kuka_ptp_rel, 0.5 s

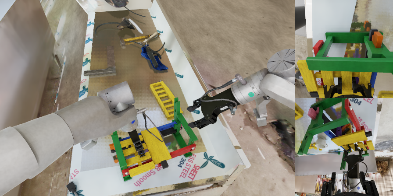R joints 122 57 -102 -96 -111 -44 -57, 436 -115 253, 18 65 -74, -97 23 -3, 51. L joints -125 16 128 -78 103 -49 56, 443 52 97, -5 -18 -98, 97 22 -9, 21. Camera 121 71 694, 68 -10 -73, -15 -99 0

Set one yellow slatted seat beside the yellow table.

R: GRIP(52.1)
L: PTP_REL {A1 0.28, A2 -0.57, A3 0.48, A4 1.67, A5 0.75, A6 0.68, A7 1.36}
L: GRIP(0.0)
